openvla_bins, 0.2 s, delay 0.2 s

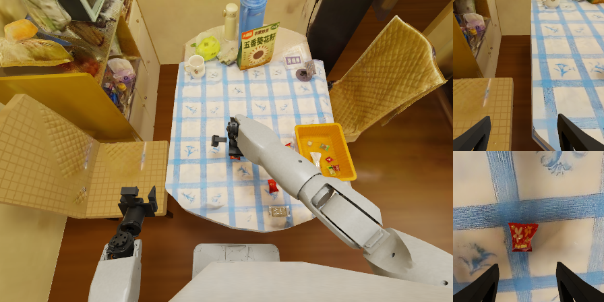R 44 -2 974, 0 39 92, 6 -92 39, 51. L -285 135 782, 0 -63 78, 100 0 0, 61. Base. Head 0 66. Camera 959, 0 -40 -92

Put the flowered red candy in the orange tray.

129 130 129 128 128 128 147 128 128 128 128 128 128 173 128 128 128 128 128
